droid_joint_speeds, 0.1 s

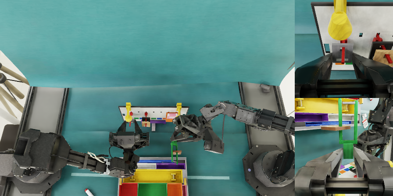R joints -30 -9 33 51 50 -155, 78 -84 204, -32 64 -70, 2 75 66, 15. L joints -4 26 23 77 82 -139, 169 89 122, 97 0 -25, 1 -100 0, 30. Camera -147 -4 1031, 42 3 -91, 2 -100 -2

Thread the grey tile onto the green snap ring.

[0.00, 0.00, 0.00, 0.00, 0.00, 0.00, 1.00, -0.19, 0.00, -0.05, -0.14, 0.13, 0.01, 0.65]
